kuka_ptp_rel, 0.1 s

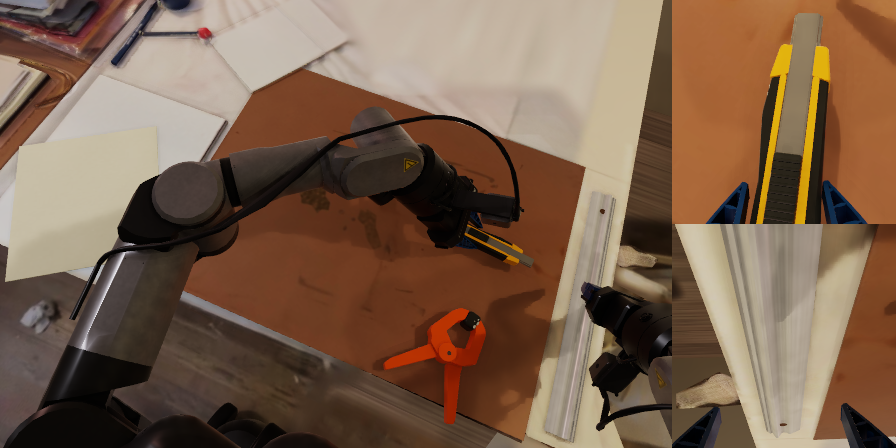R joints -104 -82 94 -94 89 -50 -58, 554 -270 75, 55 11 -83, -16 99 2, 63. L joints -93 40 -71 -60 -62 -52 -41, 545 -46 45, 23 -65 -72, -97 -22 -12, 37. Camera 165 18 744, 35 20 -92, 54 -84 2

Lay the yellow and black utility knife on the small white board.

R: GRIP(63.7)
L: PTP_REL {A1 0.08, A2 2.97, A3 -1.00, A4 -1.25, A5 -0.93, A6 0.48, A7 -1.96}
L: GRIP(0.0)
